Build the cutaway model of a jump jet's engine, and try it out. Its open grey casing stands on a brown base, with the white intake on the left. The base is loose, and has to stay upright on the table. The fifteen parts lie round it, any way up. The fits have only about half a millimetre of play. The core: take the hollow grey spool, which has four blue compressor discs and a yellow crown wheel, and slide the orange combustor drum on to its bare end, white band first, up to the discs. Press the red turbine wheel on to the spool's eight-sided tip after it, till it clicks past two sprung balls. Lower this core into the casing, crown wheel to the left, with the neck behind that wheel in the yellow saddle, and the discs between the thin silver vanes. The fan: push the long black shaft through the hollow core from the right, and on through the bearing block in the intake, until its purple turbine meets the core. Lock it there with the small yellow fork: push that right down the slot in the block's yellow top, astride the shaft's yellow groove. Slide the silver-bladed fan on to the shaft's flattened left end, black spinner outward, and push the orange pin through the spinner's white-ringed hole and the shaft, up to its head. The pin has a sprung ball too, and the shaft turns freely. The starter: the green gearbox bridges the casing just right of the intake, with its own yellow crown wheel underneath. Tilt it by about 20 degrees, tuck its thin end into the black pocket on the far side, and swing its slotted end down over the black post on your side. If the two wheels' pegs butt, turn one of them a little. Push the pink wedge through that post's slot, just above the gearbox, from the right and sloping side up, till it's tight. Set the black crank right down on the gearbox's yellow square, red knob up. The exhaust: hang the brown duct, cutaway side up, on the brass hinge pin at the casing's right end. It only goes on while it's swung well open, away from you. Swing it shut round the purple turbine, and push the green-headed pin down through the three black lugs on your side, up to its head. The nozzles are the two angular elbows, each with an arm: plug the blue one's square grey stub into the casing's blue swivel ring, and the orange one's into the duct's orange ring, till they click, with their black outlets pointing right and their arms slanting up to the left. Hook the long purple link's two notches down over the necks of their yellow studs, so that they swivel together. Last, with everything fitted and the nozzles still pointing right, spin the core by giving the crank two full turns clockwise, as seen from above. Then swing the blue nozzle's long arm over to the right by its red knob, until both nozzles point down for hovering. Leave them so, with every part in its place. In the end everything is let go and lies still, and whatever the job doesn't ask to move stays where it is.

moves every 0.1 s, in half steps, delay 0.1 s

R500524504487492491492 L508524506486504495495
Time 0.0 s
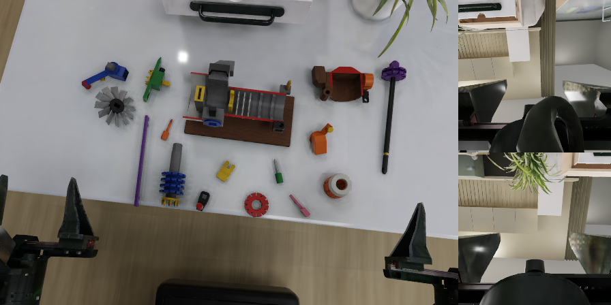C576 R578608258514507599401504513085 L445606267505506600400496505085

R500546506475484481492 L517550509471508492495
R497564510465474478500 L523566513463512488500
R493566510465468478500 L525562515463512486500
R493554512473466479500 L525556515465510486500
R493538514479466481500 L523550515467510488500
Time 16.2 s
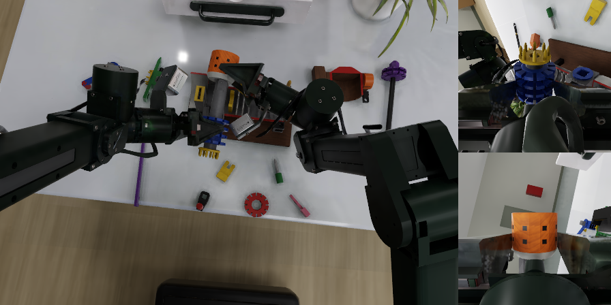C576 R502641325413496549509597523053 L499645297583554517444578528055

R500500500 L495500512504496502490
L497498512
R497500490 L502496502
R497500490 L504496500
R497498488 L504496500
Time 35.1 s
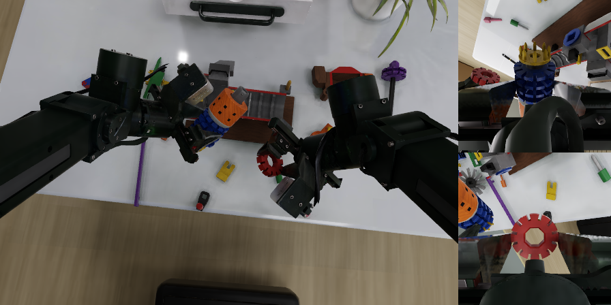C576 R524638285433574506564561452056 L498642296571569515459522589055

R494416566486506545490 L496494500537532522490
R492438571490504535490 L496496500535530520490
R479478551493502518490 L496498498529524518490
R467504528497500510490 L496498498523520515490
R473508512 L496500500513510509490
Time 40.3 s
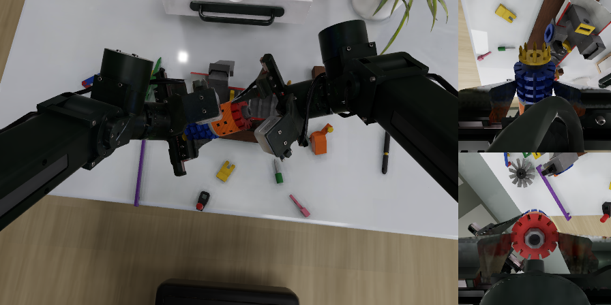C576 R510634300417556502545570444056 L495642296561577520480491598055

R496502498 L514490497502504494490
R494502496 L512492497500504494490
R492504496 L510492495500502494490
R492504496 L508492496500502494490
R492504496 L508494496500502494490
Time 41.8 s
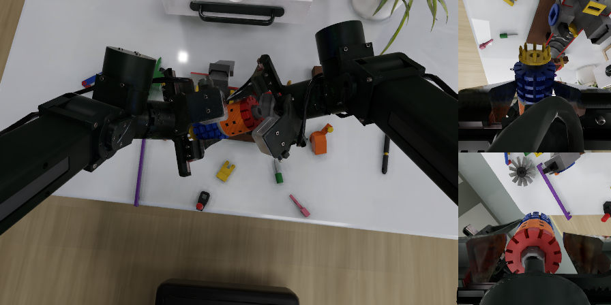C576 R509634299417556501546570445069 L499639295567572518483492598055

R522484501 L488510505500496508490
R542470500 L494506502
R578468504500514496500 L509498518501504512490
R600474505500524492500 L522492531501508520490
R621498509499542482500 L532498542502512528490
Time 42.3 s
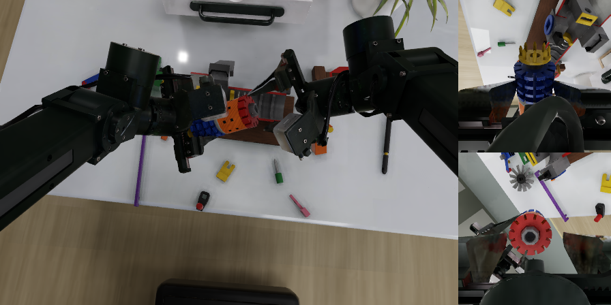C576 R523630300419558509543569441069 L499639300560578518485489598055

R629518511497554476500 L536510544500514532490
R631524519499562474500 L532524542498514536490
R633522523499564474500 L530528540496514536490
R635522523498564472500 L526534537498514534490
R637522523498564472500 L524538535498514532490
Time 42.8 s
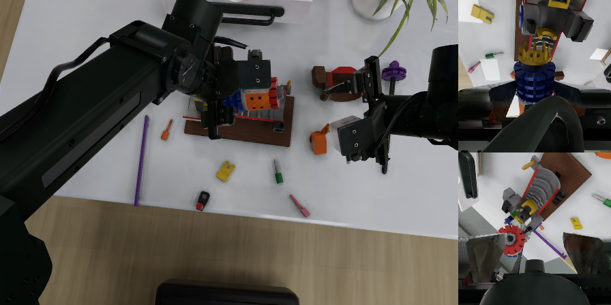C576 R555635302445574540524559423069 L509643312541590513500486599055

R637520521501564474500 L522540531498512528490
R637520521501564474500 L519542527498510528490
R637518521501564474500 L513548521497508524490
R639518520501564474500 L511556517497508522490
R633518517501562474500 L502562508497506516490
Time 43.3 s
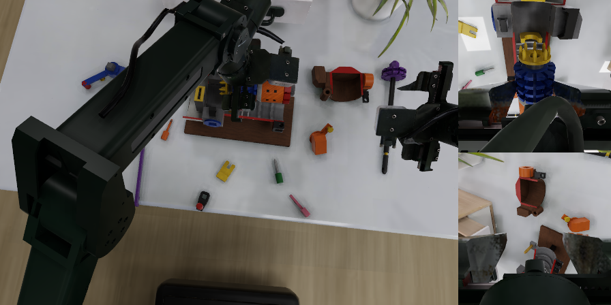C576 R588641305488582555495555417069 L516653320526596510510487599055

R625516515501558476500 L496562500497502510490
R597506517503546482500 L494538498
R573500516505534486500 L498514502
R537496512504518492500 L498502502
R515492511504508496500 L496502500
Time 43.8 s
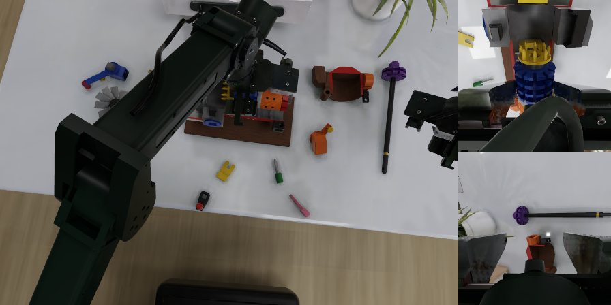C576 R609646306518583553476556421069 L516660320522597508512489599055

R505490510 L496502500
R502492508 L496502500
R500492508
R500492508
R500492508
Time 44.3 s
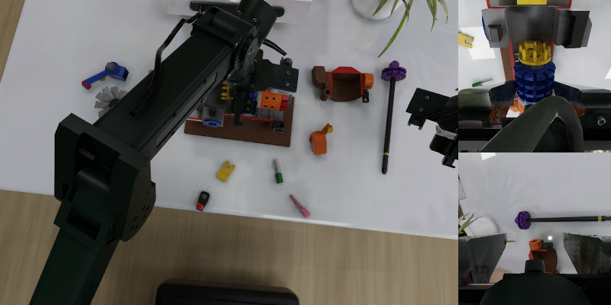C576 R609645306519583553475556421069 L515660320522597509512489599055

R500494506
R500496504
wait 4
L498506500
L498510500
L500514502
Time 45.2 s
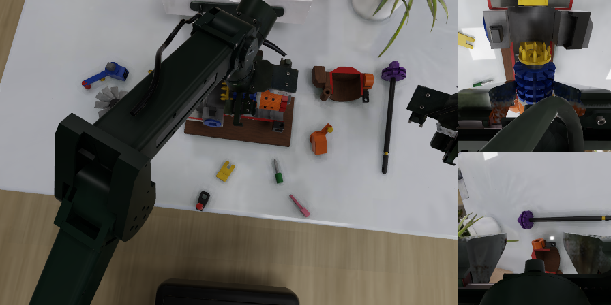C576 R609644307519582554475557422069 L515661320521597508512489599055

L500516504
L500516504
L500516504
L500516504
L500514504
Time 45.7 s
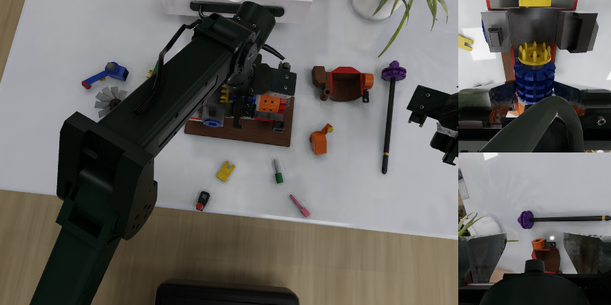C576 R609644307519582554475557422069 L515664320521597508512489599055

L500514504
L500516504
L500514504
L500516504
L500516504
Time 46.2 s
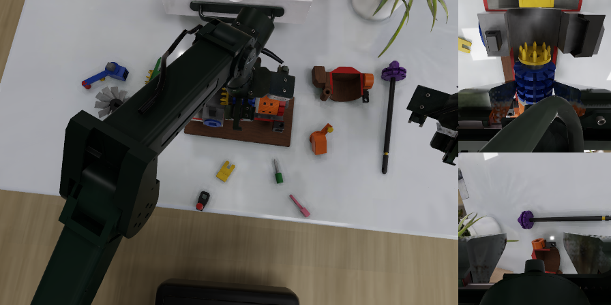C576 R609644307519582554475557422069 L515667320521597508512489599055

L500514504
L500514502
L500516502
L500514502
L500514502
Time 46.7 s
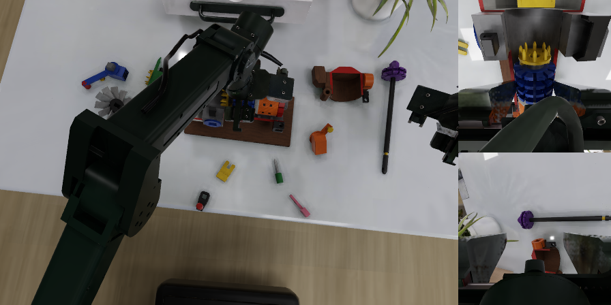C576 R609644307519582554475557422069 L515670320521597509512489599055

L500514500
L500514500
L500512500
L500514500498500500490
L500514500
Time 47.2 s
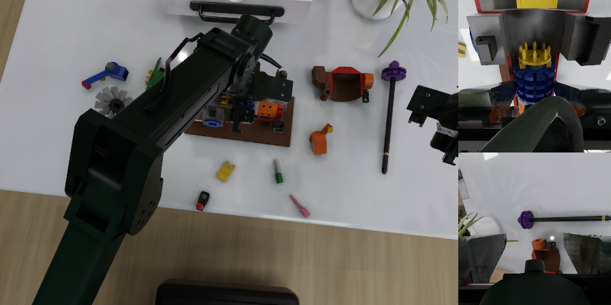C576 R609644307519582554475557422069 L515672320521597508512489599055

L500516500496500500490
L500500500500500500490
hold
hold
hold
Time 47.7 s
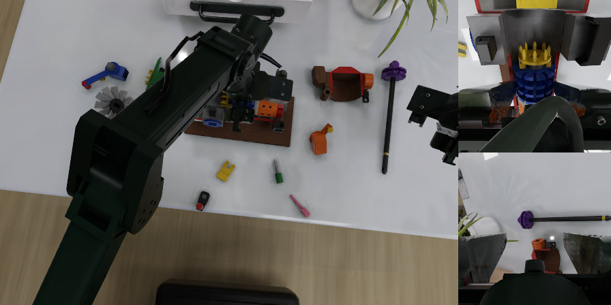C576 R609644307519582554475557422069 L515672320521597508512489599055

hold
R500512508501512512467 L500502500498500500515
R503524516499522526467 L500502500498500500515
R501538524498534542480 L494476496498500500513
R500546528497542550500 L487450491
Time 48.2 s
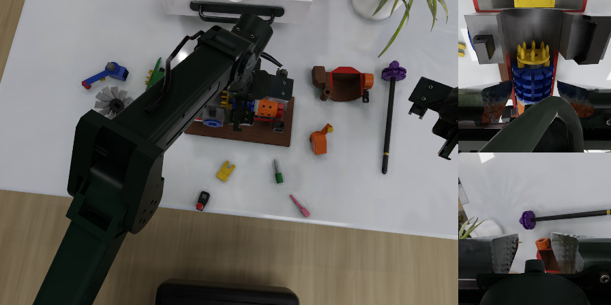C576 R610648311515584552459553426037 L515671320521598508512490599069

R498550530497546554500 L471418492504496500500
R498550528497548556500 L460402494510494497500
R500548528497548556500 L444420499516490497500
R498548528497548556500 L436442503520486499500
R498548530497548556500 L426456504522482499500
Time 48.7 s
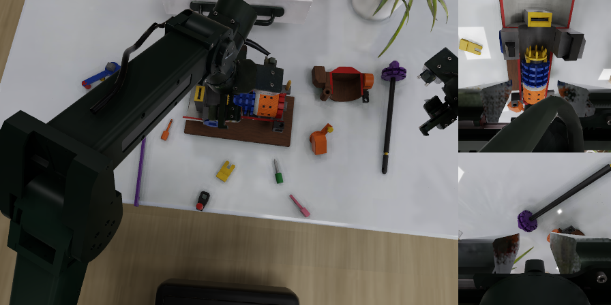C576 R610659319498587549418527449037 L504654317521597515507483598069

R498548530497548556500 L422456506526482497500
R498546530497546554500 L414456509530480496500
R498546532497546554500 L406460509534478496500
R500546532497548556500 L404468509534476496500
R500548530497548556500 L404474511534476496500
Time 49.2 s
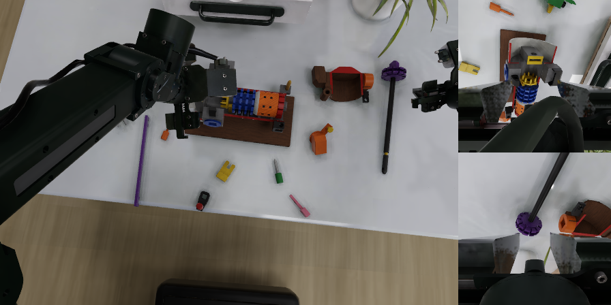C576 R610669327481584551402488484037 L483646316518591538490463592069

R500552534497544550500 L425484512530482496500
R496554538499540546500 L445490511524486497500
R492552532500524530500 L475492511516494497500
R489546527501510514500 L491490511508498500500
R493526516 L501488510
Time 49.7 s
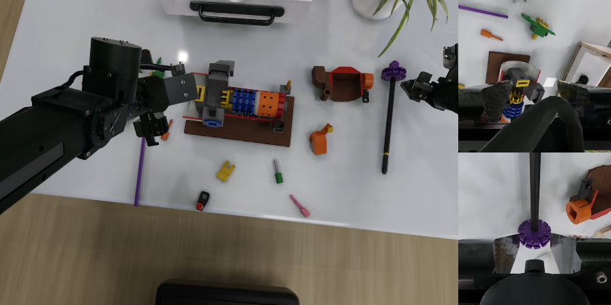C576 R610681334472578556409460510037 L471646316516584552481451585069

R494510508 L500490506
L500490506
R502504500 L500492506
R500506498 L500494504
R500506498 L500496502
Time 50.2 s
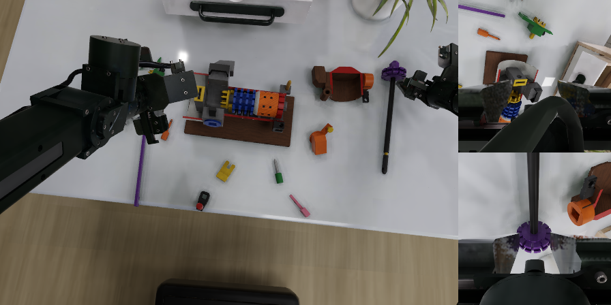C576 R609682336472578556409460510037 L471645317516584552481451585069

R500506498
R500506496
R500506496
hold
hold
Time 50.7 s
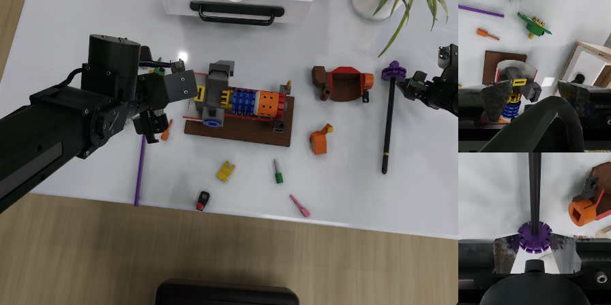C576 R609683336471577556409459510037 L471645317515584553481450585069

hold
R494512506
R491526513
R487532521
R485528527
R491520525
R495514516
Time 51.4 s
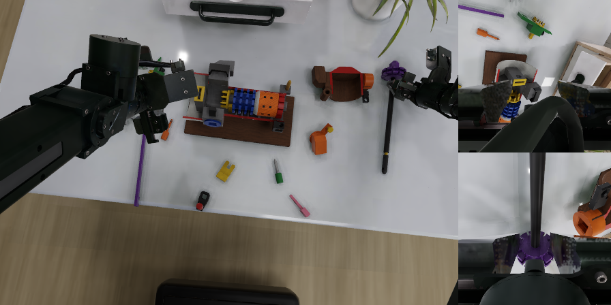C576 R606690339470577556409459508037 L471645317515584553481450585069

R500506508
R502500504
R502498502
hold
hold
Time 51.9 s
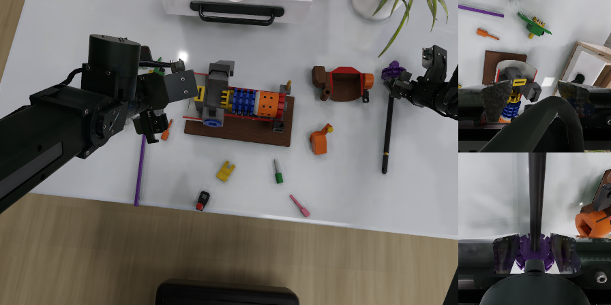C576 R606691340471577556409459509037 L471645317515584553481450585069

R502498502498500498464
R500498502498500500464
R500500500500500500479
R500504498500500500489
R500502500500500500489
